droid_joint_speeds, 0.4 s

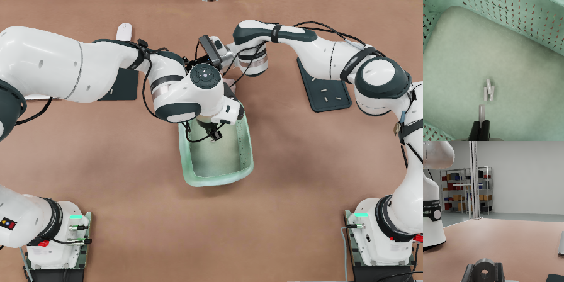R joints 3 87 63 -69 34 129 -121, 462 158 144, -43 90 0, 90 43 -1, 22. L joints -25 23 -37 -122 24 140 -16, 286 26 106, 2 -2 -100, -87 -49 -1, 5. Camera -94 18 1035, 35 0 -94, -1 -100 -1

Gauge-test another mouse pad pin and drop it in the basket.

[0.00, 0.00, 0.00, 0.00, 0.00, 0.00, 0.00, 1.00, 0.00, 0.00, 0.00, 0.02, -0.02, -0.03, -0.03, 0.73]
